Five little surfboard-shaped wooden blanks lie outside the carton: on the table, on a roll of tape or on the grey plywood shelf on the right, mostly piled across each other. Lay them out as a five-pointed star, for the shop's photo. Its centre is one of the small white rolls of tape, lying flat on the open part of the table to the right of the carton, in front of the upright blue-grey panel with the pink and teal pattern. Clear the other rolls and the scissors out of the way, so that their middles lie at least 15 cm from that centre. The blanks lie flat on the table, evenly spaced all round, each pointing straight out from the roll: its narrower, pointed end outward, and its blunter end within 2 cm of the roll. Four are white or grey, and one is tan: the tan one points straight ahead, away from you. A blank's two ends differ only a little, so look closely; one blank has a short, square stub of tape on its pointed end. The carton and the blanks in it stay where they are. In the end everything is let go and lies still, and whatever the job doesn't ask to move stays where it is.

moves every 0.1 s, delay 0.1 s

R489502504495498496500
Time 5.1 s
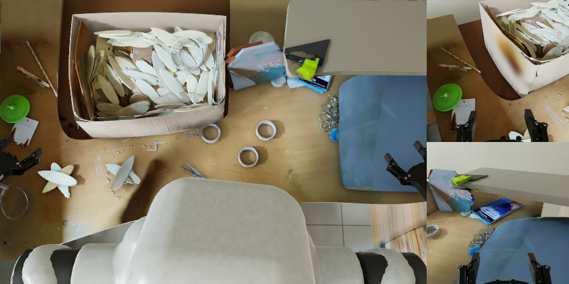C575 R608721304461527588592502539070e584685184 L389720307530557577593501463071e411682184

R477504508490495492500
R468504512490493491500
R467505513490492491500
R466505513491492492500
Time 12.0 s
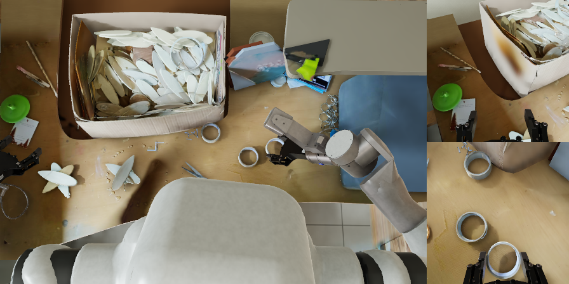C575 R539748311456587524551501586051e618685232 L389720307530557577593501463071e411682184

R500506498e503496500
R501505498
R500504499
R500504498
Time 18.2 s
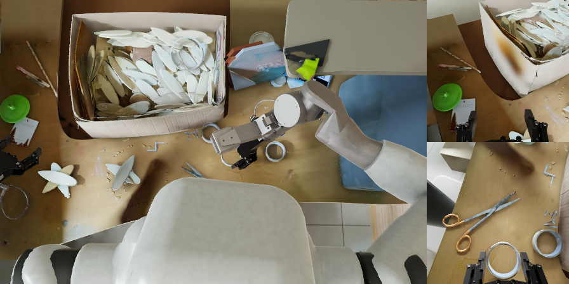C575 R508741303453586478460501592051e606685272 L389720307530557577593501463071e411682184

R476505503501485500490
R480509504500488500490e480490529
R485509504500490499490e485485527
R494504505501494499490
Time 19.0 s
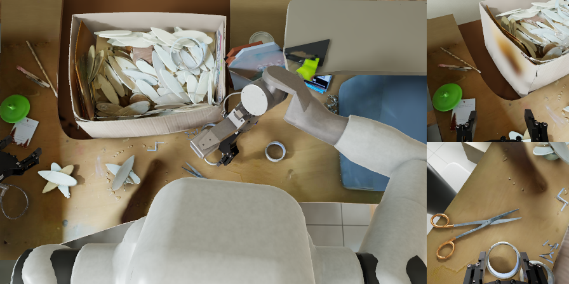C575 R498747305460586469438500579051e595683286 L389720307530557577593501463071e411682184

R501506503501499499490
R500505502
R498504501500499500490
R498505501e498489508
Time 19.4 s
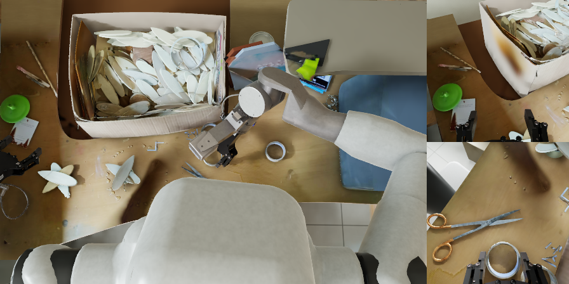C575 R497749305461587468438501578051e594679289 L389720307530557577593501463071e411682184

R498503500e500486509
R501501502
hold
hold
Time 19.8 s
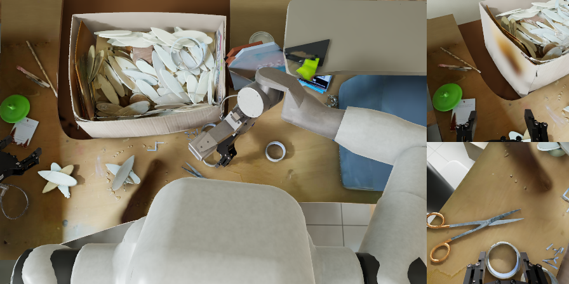C575 R497751305462587468437501578051e594676291 L389720307530557577593501463071e411682184

hold
R499499501500500501520
R499499500500500501520
R503487500500500501516
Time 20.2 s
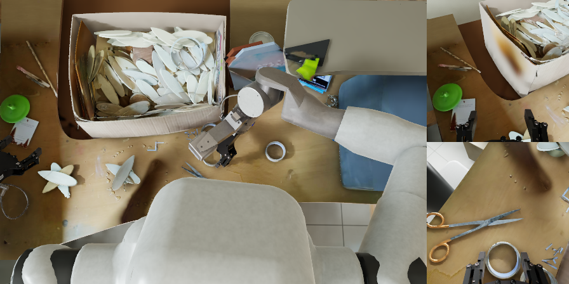C575 R497751305461587468437501578059e595676291 L389720307530557577593501463071e411682184

R507474500500501501500e512481502
R518474503502504502500e524478494
R529481504503506502500
R535490501501508502500
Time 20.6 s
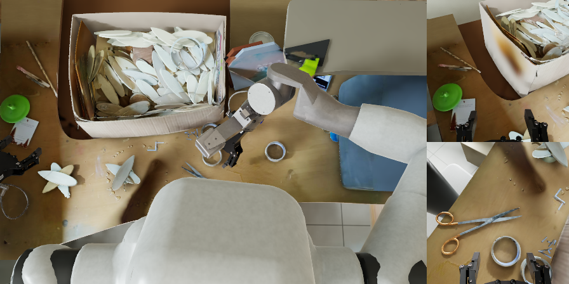C575 R502743305458586470440498580069e601670289 L389720307530557577593501463071e411682184

R535493501501509502500
R536495500501509502500
R535494500501509502500
R535493500501509502500
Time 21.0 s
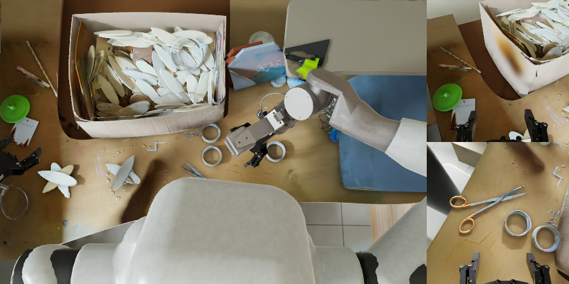C575 R516740306453585477450495586069e614666277 L389720307530557577593501463071e411682184

R534492500501509502500
R535492500501509502500
R535491500501509502500
R535491501501509501500
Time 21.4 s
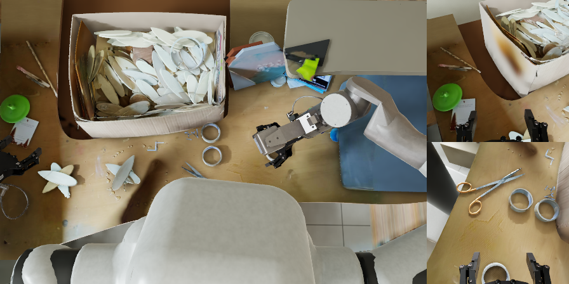C575 R530737306448584485461492592069e623660264 L389720307530557577593501463071e411682184

R535490501501509501500
R535490501501509502500
R535490501501509502500
R535490501501509501500
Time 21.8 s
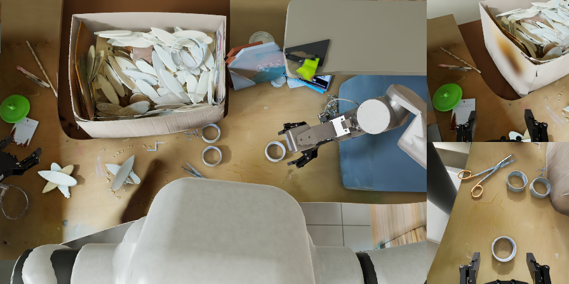C575 R545733307444583493473490596069e629653250 L389720307530557577593501463071e411682184

R535490501502509501500
R535490501502509502500
R535491501501510502500
R536492502501510502500
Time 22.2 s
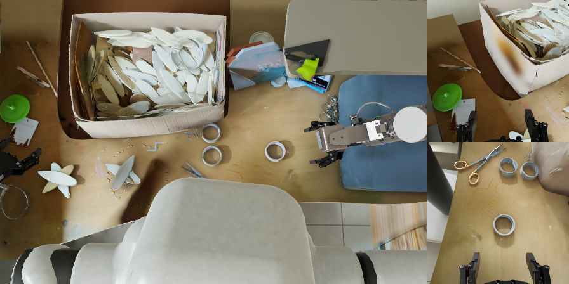C575 R558729307442581502486487598069e631646238 L389720307530557577593501463071e411682184

R536492501501509502500
R537492501501510502500
R536492501501510502500
R536493501501510502500e496480484
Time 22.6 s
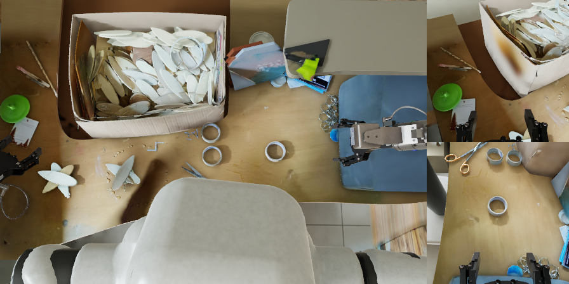C575 R573725308440579512499485599069e630640228 L389720307530557577593501463071e411682184

R536492501501511503500e496479487
R537495498501511503500
R534495499501510503500
R523497499500507501500
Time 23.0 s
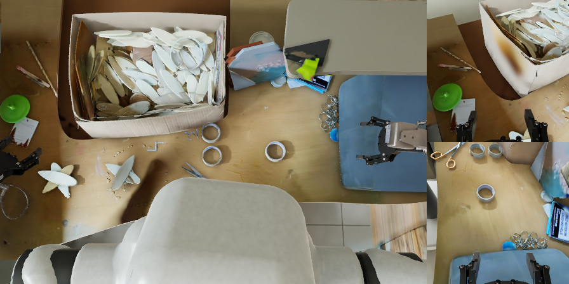C575 R587721309438575523515483597069e629633223 L389720307530557577593501463071e411682184

R518497499500506501500
R516496499501506502500
R517498500501506502500
R514498500500505502500
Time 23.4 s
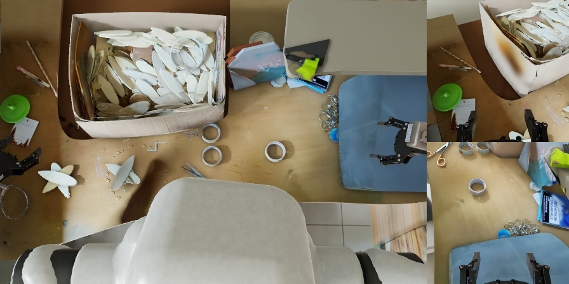C575 R594720309439573529524482595069e628631220 L389720307530557577593501463071e411682184

R511498500500504501500
R508498499500503501500
R506498499501503501500
R506498499
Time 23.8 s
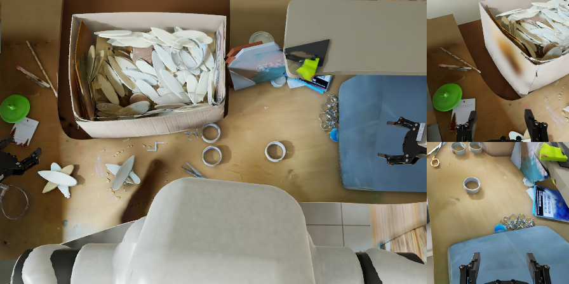C575 R598719309439572533529482594069e627630219 L389720307530557577593501463071e411682184

R506498499500502501500
R506498500500502501500
R506499500500502501500
R503499499
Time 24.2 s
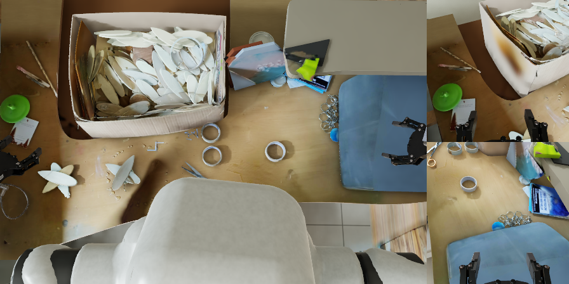C575 R601719309439571535532482593069e627630218 L389720307530557577593501463071e411682184

hold
hold
hold
hold
L502504498498507503472
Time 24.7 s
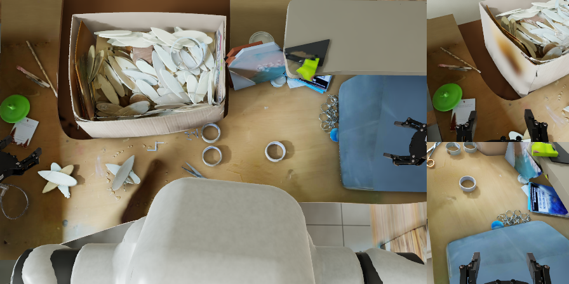C575 R602719309439571536533482593069e627630218 L389720307530557577593501463071e410681185

L503509495496513507472
L502512494495515509483
L503512493495516508500
L504512493496516508500
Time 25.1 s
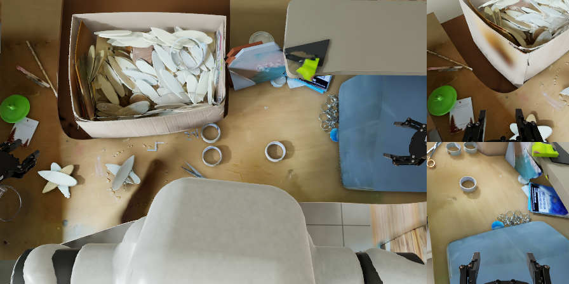C575 R601719309439571535533482593069e627630218 L390724305537563568584508447044e404677187

L503512493496515508500e475476507
L504512493495515508500e474472508
L504514491494516509500
L504513492495516509500
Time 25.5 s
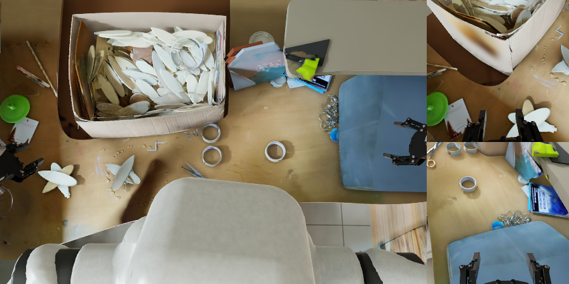C575 R601719309439571535533482593069e627630218 L392728302543572555569514429044e394669190

L504512493495515508500
L504512493495515508500e479478515
L504512493495516509500e480477516
L503513492494516509500
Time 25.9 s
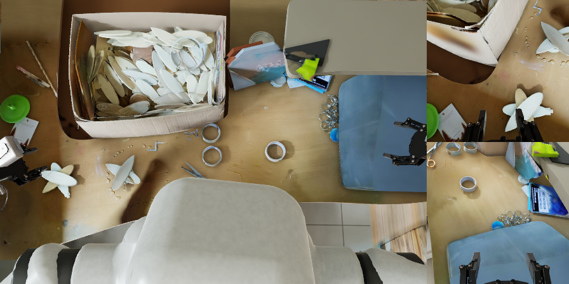C575 R601719309439571535533482593069e627630218 L394733300544580540549516414044e387663195

L503511493495516508500
L502507496497510504500
L502506496497509504500
L502508494497512506500
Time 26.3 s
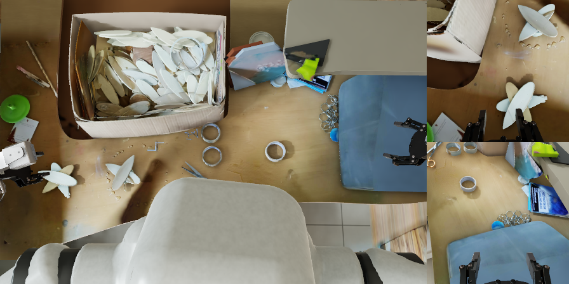C575 R601719309439571535533482593069e627630218 L395736298542586528530515406044e382659201

L503506496497510505500
L503506496497509504500
L503507495497511505500
L503506495497510505500
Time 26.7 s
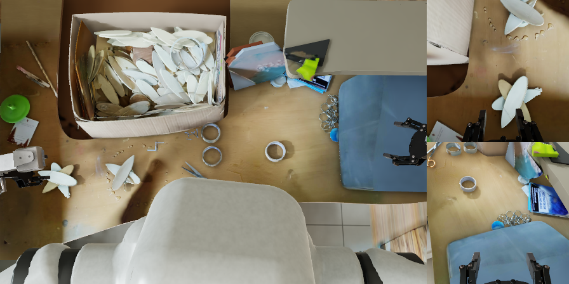C575 R601719309439571535533482593069e627630218 L395739296539590518515513402044e379657205

L504505496497509505500
L504505496497509504500
L503505497498509504500
L502505497498508504500
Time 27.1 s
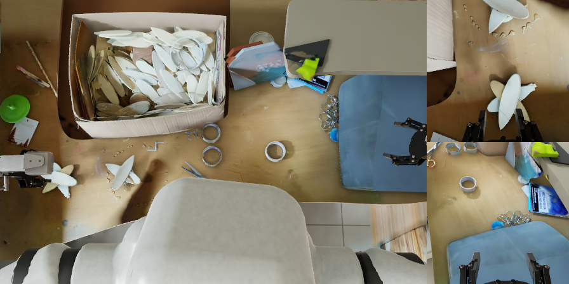C575 R601718309439571535533482593069e627630218 L396741294534593510501510401044e377655209

L503504497498507503500
L503504497498507503500
L502505496497508504500
L503505496497508504500
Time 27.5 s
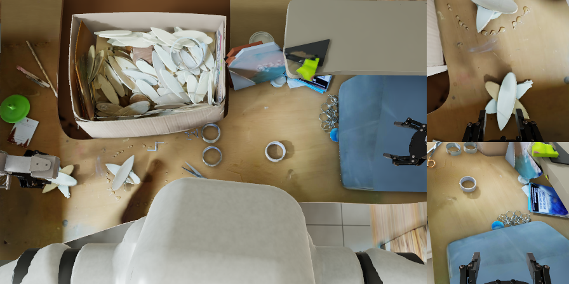C575 R601718309439571535533482593069e627630218 L396743294530595505491508401044e375654212

L503503497498506503500
L502503497498506502500
L502504497498507503500
L501505497498507504500
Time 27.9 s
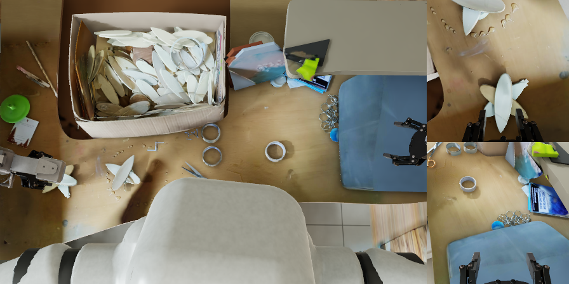C575 R601718309439571535533482593069e627630218 L397744293525597499481504402044e374652216

L503505496498507504500
L503504497498506503500
L502502498498504501500
hold
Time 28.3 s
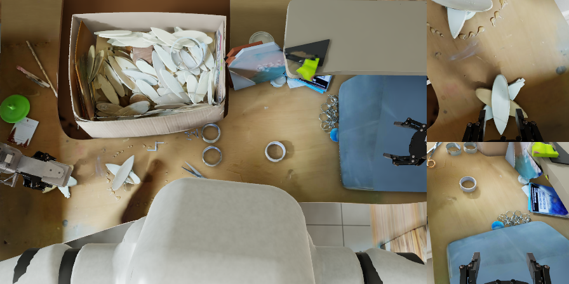C575 R601718309439571535533482593069e627630218 L397745292521598495473501404044e373651219

Le501504498
Le501505497
hold
hold
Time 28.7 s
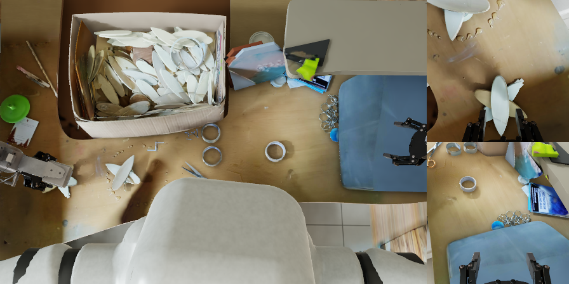C575 R601718309439571535533482593069e627630218 L398746292520598494472500404044e373652219

hold
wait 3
L501502499
L502503499
L503504500
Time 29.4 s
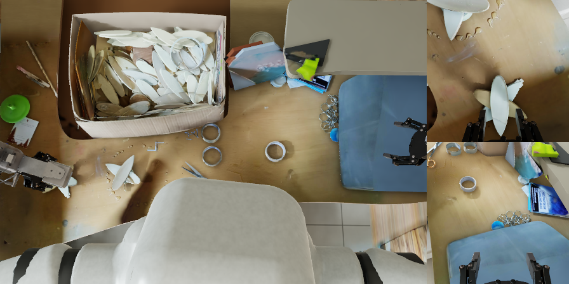C575 R601718309439571535533482593069e627630218 L397746291520598494472500404044e373652219

L503504500
L503504500
L503504500500499500500
L503504499
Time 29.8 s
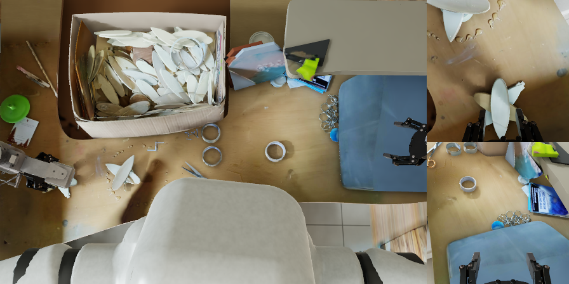C575 R601718309439571535533482593069e627630218 L398748291521598494472500404044e373652220

L503504499
L502504500
L501504500
L501505500
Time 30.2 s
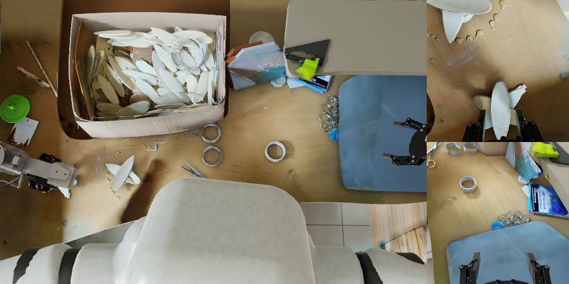C575 R601718309439571535533482593069e627630218 L399749291521598495473501404044e373652220

L501504500
L500503500
L500503500
L500504500
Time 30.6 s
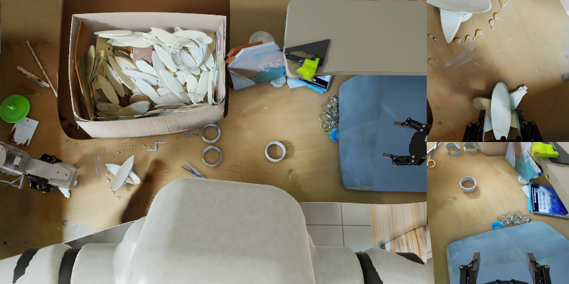C575 R601718309439571535533482593069e627630218 L399751291521598495473500404044e372652221

L500504500
L500503500
L500500500
hold
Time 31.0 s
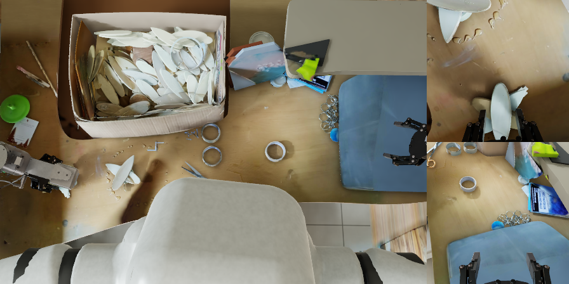C575 R601718309439571535533482593069e627630218 L399751291521598495473500404044e372652222

L500499500
hold
L500500500500500500460
L500501500500500500460
L500501500500500500469
L500501500500500500471
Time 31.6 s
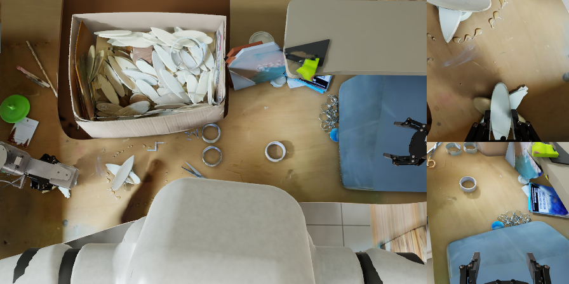C575 R601718309439571535533482593069e627630218 L399751291521598495473500404029e372652221

L500500500500500500471
L500500500500500500471
L504487500502499499490
L507474501504498497490
L517472505511495494490
L524475507515492491490
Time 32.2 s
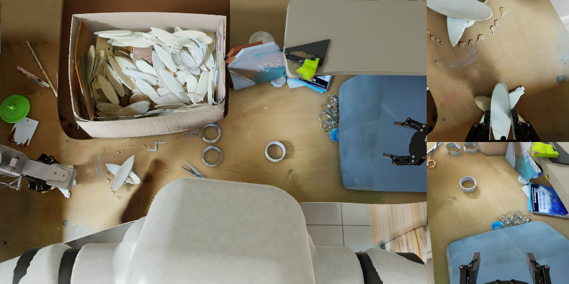C575 R601718309439571535533482593069e627630218 L401745291524597499475505403029e374654215

L522484504511494492490
L517492504508496494490
L515496504507497495490
L515497502505497495490
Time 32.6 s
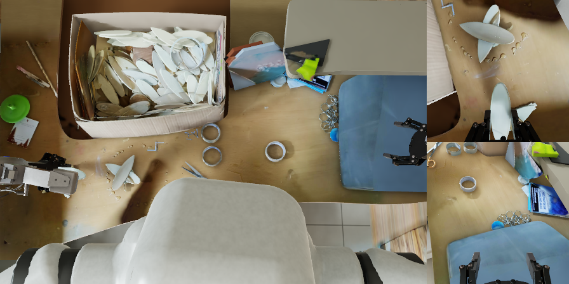C575 R601718309439571535533482593069e627630218 L409740293533593516485522404029e380657203

L516497502504497495490
L515497503505497496490
L515498503504498496490
L516498503503498496490
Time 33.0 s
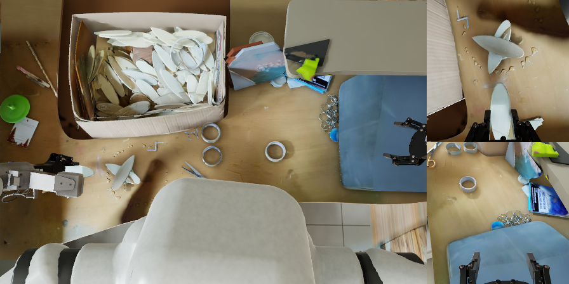C575 R601718309439571535533482593069e627630218 L414739294537590524490529405029e383659199

L516498503503498496490e507510493
L516498503503498496490e508511494
L516497504503498496490
L515497504502499496490
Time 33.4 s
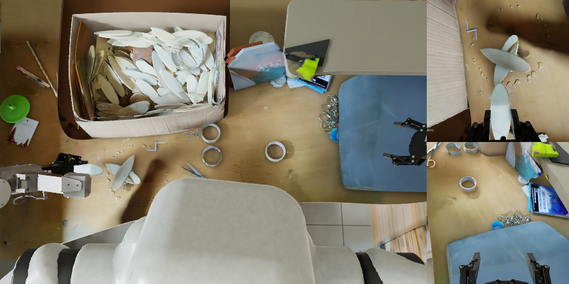C575 R601718309439571535533482593069e627630218 L420739295541587528495533406029e385662197

L515498503502499497490
L515499504502499497490
L516499503501499497490
L515498504500499497490
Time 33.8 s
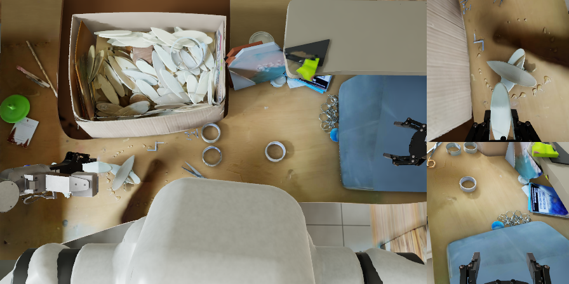C575 R601718309439571535533482593069e627630218 L426738297545584531498536407029e386663196

L517498504501500497490
L516498504e500506503
L516498503500500498490
L516498504
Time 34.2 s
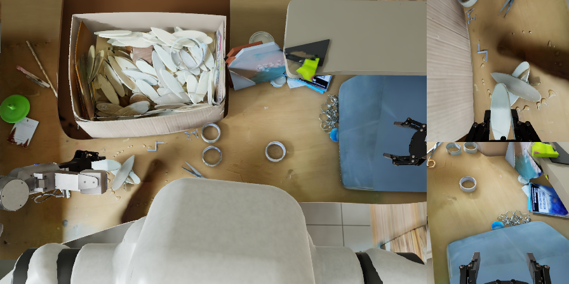C575 R601718309439571535533482593069e627630218 L431738298547582532501536407029e386665198

L516499504500500498490
L516498504500500498490
L516498504499500498490
L516498504
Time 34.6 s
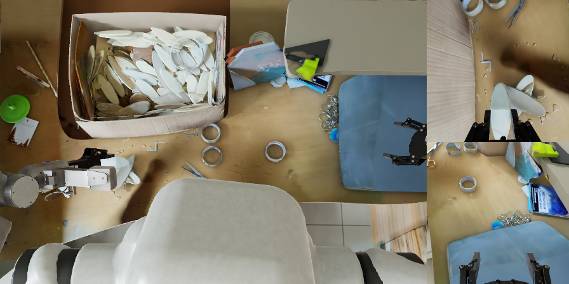C575 R601718309439571535533482593069e627630218 L437738299549581532503535406029e385666200

L516498504499501499490
L516498504
L516498504500501499490
L516499504499501498490
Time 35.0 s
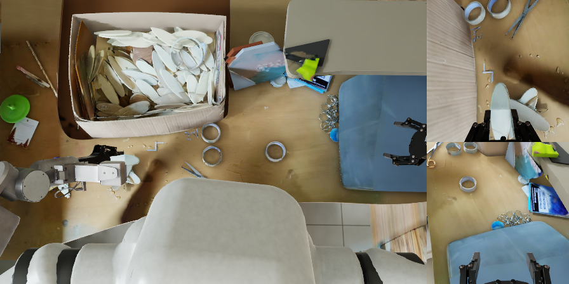C575 R601718309439571535533482593069e627630218 L443738301550581530503533406029e382667205

L516499504
L515499504499501500490
L516499503
L516498504499502500490
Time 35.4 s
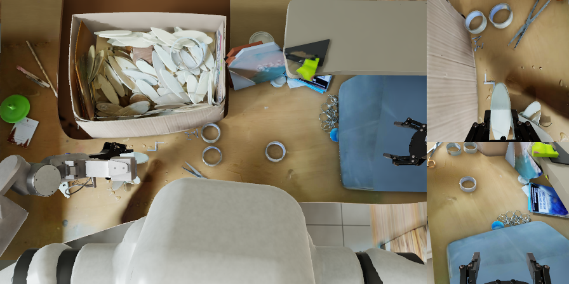C575 R601718309439571535533482593069e627630218 L449738302551581529503532405029e379667211

L516498503498501500490
L515498504498501500490
L516498503
L515499504499502500490
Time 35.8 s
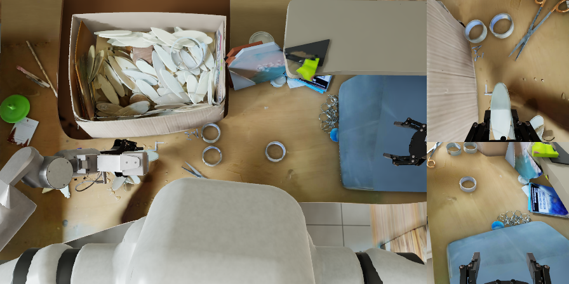C575 R601718309439571535533482593069e627630218 L454738304551582526503529404029e377668218

L516499503
L514498504499501501490
L515498504498501501490
L516498504
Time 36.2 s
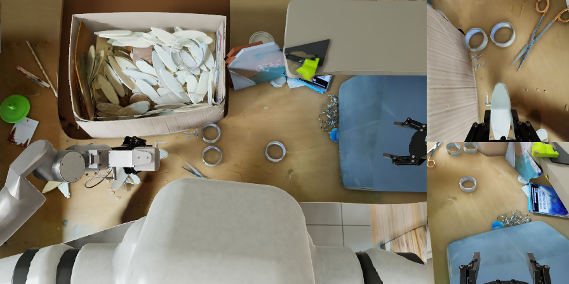C575 R601718309439571535533482593069e627630218 L460738305551583523501526403029e375670226

L515498504499502500490
L515498503498502500490
L514498505
L515498505499501501490
